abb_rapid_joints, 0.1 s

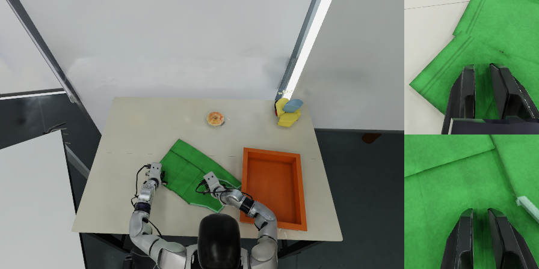R joints -64 -24 59 11 76 39 -28, 358 40 14, 58 44 -69, 60 -80 -1, 15. L joints -41 55 -28 28 -57 30 -10, 413 271 14, 78 -16 -60, -19 -98 1, 15. Camera -82 47 1122, 55 2 -84, 5 -100 0
T_ROB_R: MoveAbsJ [-64.0,-23.9,59.1,11.2,76.2,38.6,-28.2], vmax, fine, tool0;
T_ROB_R: g_MoveTo 14.8;
T_ROB_L: MoveAbsJ [-40.8,55.1,-28.0,28.5,-56.7,29.7,-9.6], vmax, fine, tool0;
T_ROB_L: g_MoveTo 14.9;

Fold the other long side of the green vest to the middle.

T_ROB_R: MoveAbsJ [-62.7,-24.6,61.8,5.5,75.8,40.6,-28.1], vmax, fine, tool0;
T_ROB_R: g_MoveTo 14.0;
T_ROB_L: MoveAbsJ [-27.9,61.9,-22.8,15.6,-63.6,31.2,-2.8], vmax, fine, tool0;
T_ROB_L: g_MoveTo 14.2;
